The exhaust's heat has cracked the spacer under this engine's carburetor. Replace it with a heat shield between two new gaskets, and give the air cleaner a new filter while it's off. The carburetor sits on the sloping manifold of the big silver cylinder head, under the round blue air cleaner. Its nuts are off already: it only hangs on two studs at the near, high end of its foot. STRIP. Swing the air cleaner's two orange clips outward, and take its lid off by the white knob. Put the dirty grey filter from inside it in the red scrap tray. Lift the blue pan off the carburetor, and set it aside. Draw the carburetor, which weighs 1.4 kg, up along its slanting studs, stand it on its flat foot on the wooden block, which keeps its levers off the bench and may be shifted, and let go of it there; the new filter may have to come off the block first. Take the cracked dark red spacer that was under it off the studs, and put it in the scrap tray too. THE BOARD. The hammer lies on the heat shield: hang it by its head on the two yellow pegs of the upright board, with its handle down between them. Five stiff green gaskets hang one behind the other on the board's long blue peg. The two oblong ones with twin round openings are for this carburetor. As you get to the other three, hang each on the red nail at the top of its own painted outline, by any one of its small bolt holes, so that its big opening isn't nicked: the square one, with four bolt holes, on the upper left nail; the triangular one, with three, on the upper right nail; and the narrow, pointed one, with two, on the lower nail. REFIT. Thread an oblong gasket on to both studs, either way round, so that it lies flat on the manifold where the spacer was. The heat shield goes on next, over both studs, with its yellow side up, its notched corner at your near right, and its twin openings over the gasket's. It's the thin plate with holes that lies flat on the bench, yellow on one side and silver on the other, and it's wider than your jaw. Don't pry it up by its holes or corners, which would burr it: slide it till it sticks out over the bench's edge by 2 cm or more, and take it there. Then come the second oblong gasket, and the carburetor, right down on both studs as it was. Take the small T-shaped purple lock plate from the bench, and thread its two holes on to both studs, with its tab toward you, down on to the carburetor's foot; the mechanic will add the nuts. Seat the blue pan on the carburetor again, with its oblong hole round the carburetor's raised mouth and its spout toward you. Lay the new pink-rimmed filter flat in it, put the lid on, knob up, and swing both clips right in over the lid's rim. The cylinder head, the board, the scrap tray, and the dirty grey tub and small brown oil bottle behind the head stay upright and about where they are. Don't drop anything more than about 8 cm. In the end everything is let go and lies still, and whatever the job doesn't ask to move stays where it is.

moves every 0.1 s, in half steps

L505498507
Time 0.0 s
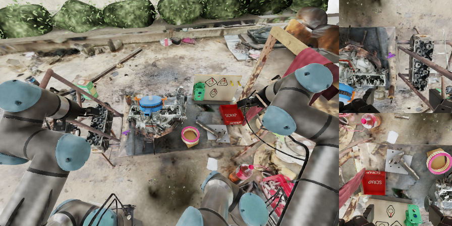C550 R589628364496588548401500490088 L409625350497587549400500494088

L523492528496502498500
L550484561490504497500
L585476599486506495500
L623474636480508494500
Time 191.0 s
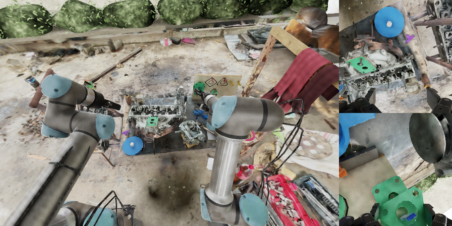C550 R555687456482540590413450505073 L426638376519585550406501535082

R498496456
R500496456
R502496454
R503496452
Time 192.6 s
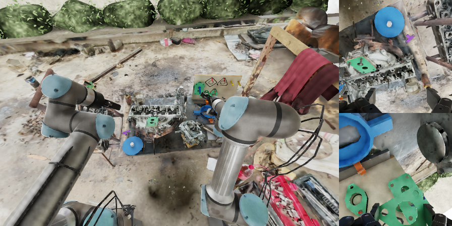C550 R565684444483541590413450506073 L426638376519585550406501535082

R544488498
R544490500
R546490500
R542490502
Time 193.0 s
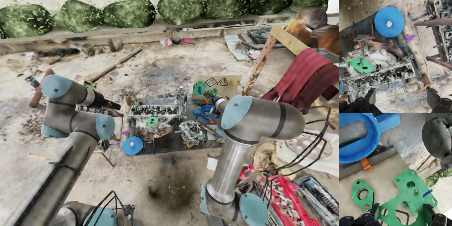C550 R570683444483541590413450506073 L426638376519585550406501535082

R544490504500502502490
R543490508
R547490513500504502490
R541490512
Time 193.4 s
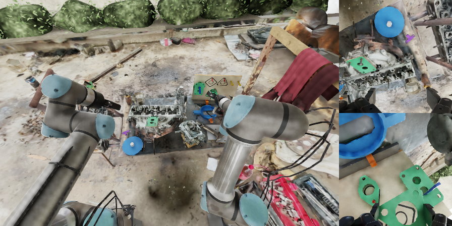C550 R575683444483541590414450507073 L426638376519585550406501535082

R543492516500506502490
R542492518
R544494520500506502490
R540496518500506502490
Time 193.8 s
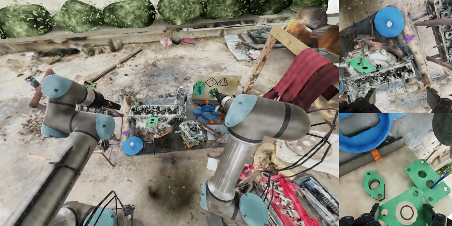C550 R580682447485541590414449509073 L426638376519585550406501535082

R540496520500506502490
R540496520500506502490
R542496520500506502490
R540496520500506502490
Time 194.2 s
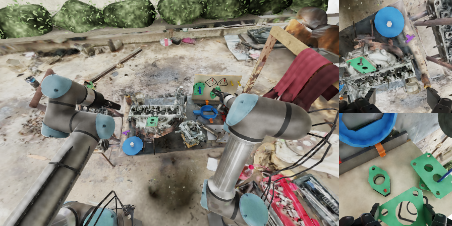C550 R585681449487541590415448511073 L426638376519585550406501535082

R542496520502506502490
R542496520502506502490
R544498520502506502490
R540498520500506502490
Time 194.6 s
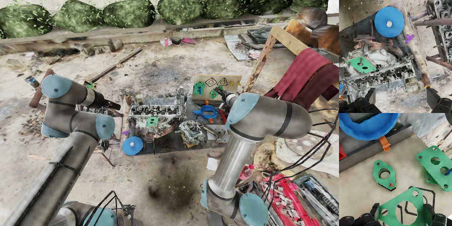C550 R590681451489540591416447513073 L426638376519585550406501535082

R538498520
R536498520500504502490
R534498519500504502490
R532498519
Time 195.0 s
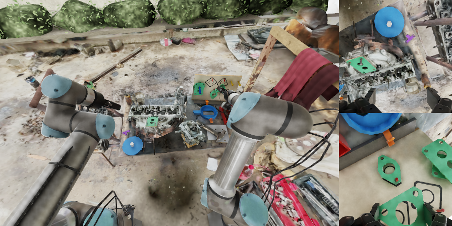C550 R594681454490541591417447514073 L426638376519585550406501535082

R528498519502504502490
R524498518
R520498520
R516498520
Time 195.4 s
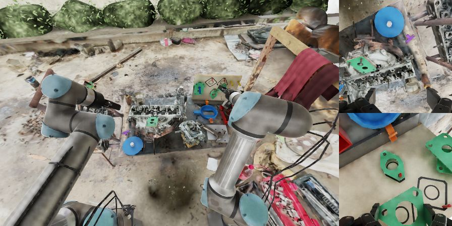C550 R597680456491540591417446515073 L426638376519585550406501535082

R514498519
R510498517500502502490
R511498515
R509498513
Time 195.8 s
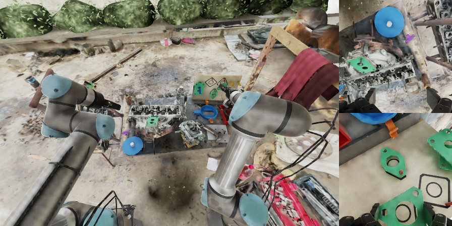C550 R598680458491540591417446516073 L426638376519585550406501535082

R509500513
R507500511
R505500511
R505500509
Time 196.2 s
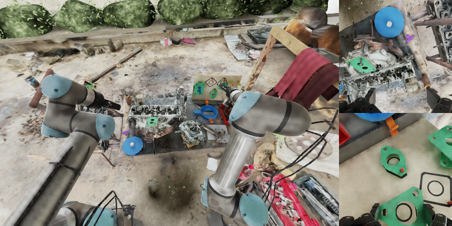C550 R599680459491540591418445516073 L426638376519585550406501535082

R503500508
R503500508
R501500508
R501500508
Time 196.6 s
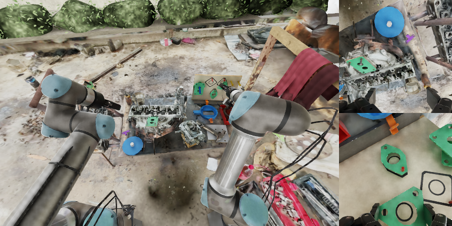C550 R599680460491540591418445516073 L426638376519585550406501535082

R501500508
R501500508
R501500510
R501500510
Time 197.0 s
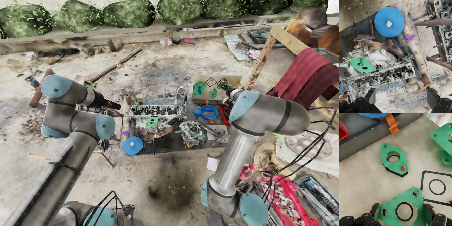C550 R599680461491540591418445516073 L426638376519585550406501535082

R501500510
R501500508
R501500506
hold
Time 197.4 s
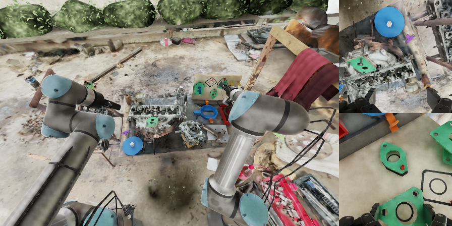C550 R599680462491540591418445516073 L426638376519585550406501535082

hold
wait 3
R500500502494502501490
R500502502490502501490
R500502504488502503490
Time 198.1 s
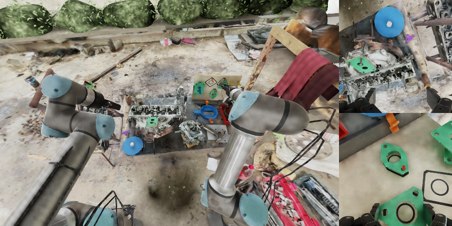C550 R599681463492542590418445518073 L426638376519585550406501535082

R500498504484502502490
R500498504482502502490
R502498504484502502490
R500498504488502503490
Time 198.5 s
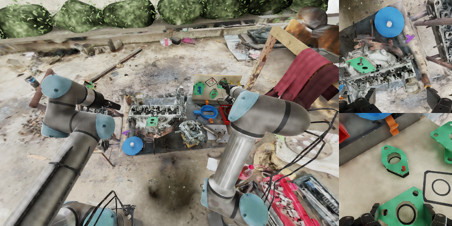C550 R599681463492548587419446522073 L426638376519585550406501535082

R500498502492502501490
hold
hold
hold
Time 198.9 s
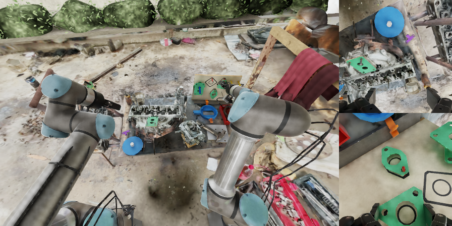C550 R599681464492550586419446524073 L426638376519585550406501535082

R502496500
hold
hold
hold
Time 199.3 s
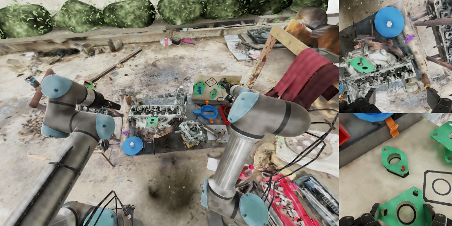C550 R599681464492550586419446524073 L426638376519585550406501535082

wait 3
R500500502
R500500502
R500500504
R500500504
R501500506
R501502506
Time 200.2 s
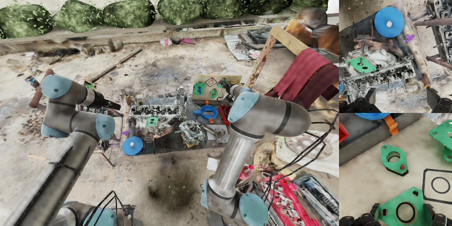C550 R600680464492550586419446524073 L426638376519585550406501535082

R500502504
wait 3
R500504500
R500504498
R500506496
R498506496
R498506496
R498506496
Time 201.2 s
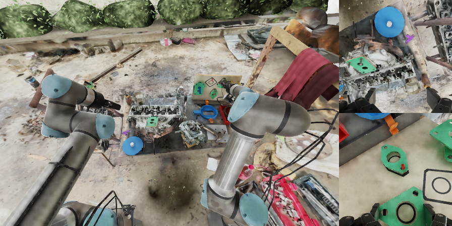C550 R600680464492550586419446524073 L426638376519585550406501535082

R498504498
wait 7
R500498502
R502498504
R502498504
R501498506
R501498508
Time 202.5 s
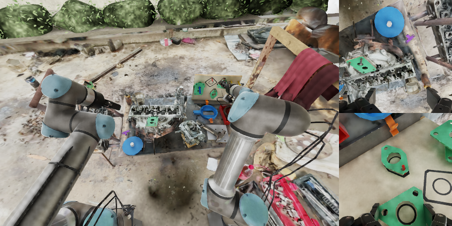C550 R600681464492550586419446524073 L426638376519585550406501535082

R501498508
R501498508
R501500508
R501500508
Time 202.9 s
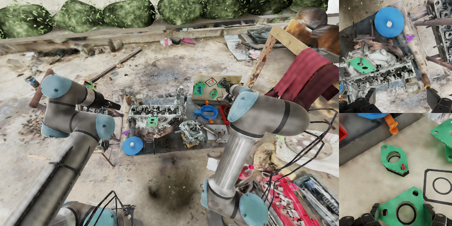C550 R600681465492550586419446524073 L426638376519585550406501535082

R501500508
R501498508
R501498506
R502498504
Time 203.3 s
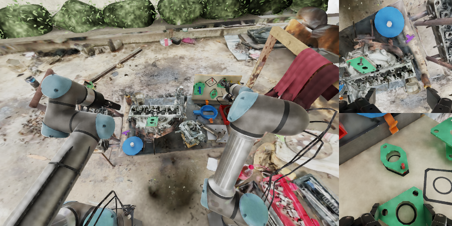C550 R600681466492550586419446524073 L426638376519585550406501535082

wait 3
R500500504
R500500504
R499500506
R499500506
R501498506
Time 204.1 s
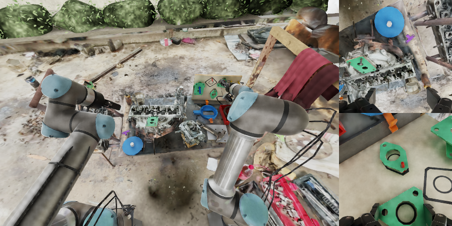C550 R600681467492550586419446524073 L426638376519585550406501535082

R502500504
R500500504
R500500502
hold
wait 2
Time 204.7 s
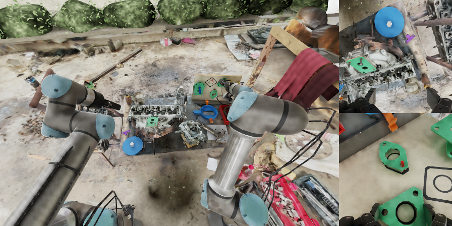C550 R600680468492550586419446524073 L426638376519585550406501535082

R500500500500500500514
R500500500500500500509
R500500500500500500509
R500500500500500500509
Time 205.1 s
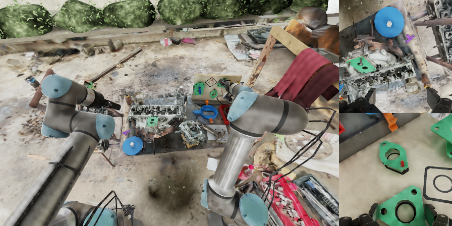C550 R600680468492550586419446524079 L426638376519585550406501535082

R500500500500500500505
hold
hold
hold
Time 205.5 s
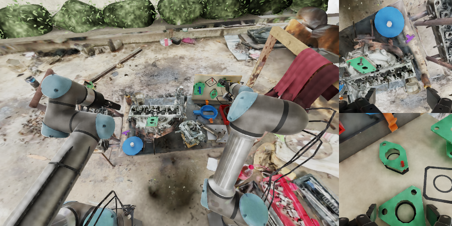C550 R600680468492550586419446524081 L426638376519585550406501535082

hold
hold
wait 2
R499500492
R499500486
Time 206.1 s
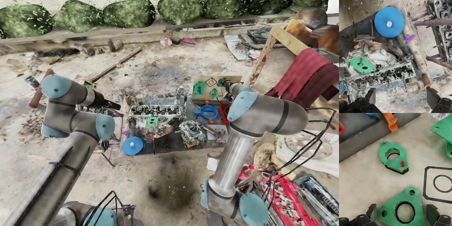C550 R600681468492550586419446524081 L426638376519585550406501535082

R498500480
R500498482
R500496480500500500485
R500496480500500500485
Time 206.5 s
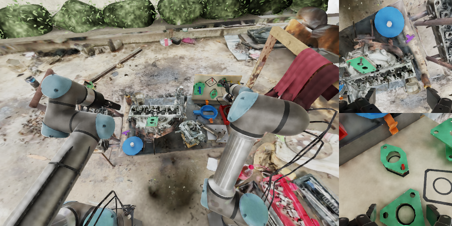C550 R599681466492551586419446524081 L426638376519585550406501535082

R500496480500500500485
R500496482
R500498482
R500498484
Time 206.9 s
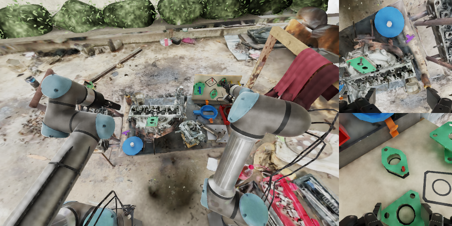C550 R599681463492551586419446524067 L426638376519585550406501535082

R500498484
R499496486
R501496488
R501496488502500500488
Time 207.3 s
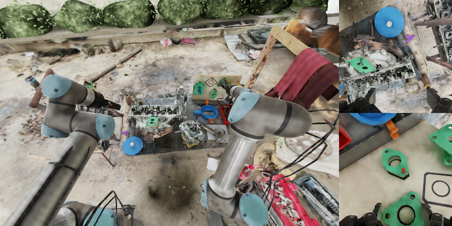C550 R599681462492551586419446524067 L426638376519585550406501535082

R501496490502500500488
R501496490502500500488
R501496490
R501496490
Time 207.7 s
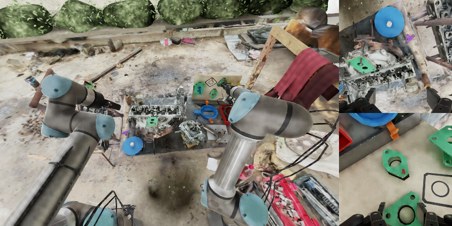C550 R599681461492550586419446524055 L426638376519585550406501535082

R501498490
R501498490
R501498490
R501496490
